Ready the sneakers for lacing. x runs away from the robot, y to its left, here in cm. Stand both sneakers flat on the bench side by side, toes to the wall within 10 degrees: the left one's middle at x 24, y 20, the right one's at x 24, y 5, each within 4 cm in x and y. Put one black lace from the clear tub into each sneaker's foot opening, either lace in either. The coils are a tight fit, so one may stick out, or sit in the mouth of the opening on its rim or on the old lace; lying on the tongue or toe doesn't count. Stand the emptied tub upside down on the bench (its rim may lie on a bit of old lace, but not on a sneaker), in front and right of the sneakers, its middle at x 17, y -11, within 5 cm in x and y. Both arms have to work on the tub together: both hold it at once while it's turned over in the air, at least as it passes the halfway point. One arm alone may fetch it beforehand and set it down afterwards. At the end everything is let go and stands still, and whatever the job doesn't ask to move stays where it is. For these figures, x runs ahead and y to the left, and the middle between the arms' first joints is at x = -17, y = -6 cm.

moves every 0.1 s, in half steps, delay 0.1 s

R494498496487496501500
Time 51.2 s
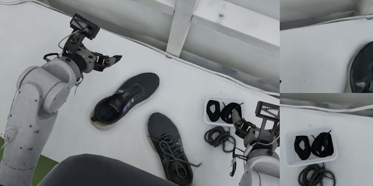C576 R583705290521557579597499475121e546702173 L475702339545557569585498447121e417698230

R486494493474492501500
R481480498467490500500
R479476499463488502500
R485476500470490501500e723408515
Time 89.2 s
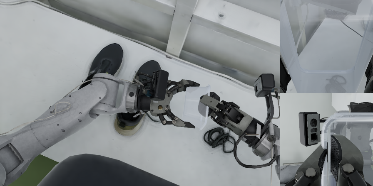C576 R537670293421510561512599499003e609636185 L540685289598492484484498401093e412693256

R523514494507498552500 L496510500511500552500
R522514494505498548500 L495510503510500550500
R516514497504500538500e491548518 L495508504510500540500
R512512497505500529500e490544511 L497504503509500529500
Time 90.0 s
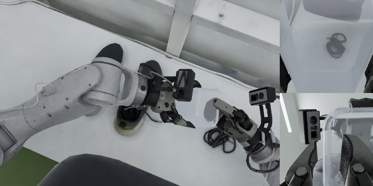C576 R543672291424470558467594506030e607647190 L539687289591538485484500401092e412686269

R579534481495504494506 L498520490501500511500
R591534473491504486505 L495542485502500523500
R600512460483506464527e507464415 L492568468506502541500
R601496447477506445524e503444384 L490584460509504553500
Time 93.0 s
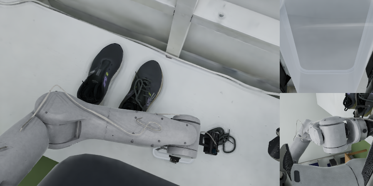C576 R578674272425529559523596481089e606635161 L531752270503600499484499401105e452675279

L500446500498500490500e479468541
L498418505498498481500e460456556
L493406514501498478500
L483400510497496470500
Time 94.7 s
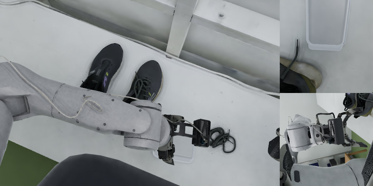C576 R578674272425529559523596481089e606635161 L527721270537593495490499401116e427664293

hold
hold
hold
hold
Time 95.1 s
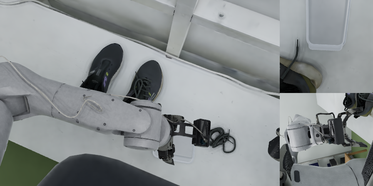C576 R578674272425529559523596481089e606635161 L527721270537593495490499401116e427664293

hold
hold
hold
hold
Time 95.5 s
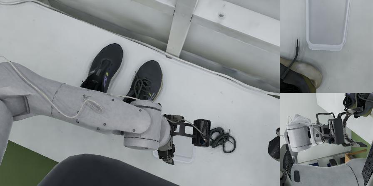C576 R578674272425529559523596481089e606635161 L527721270537593495490499401116e427664293

done
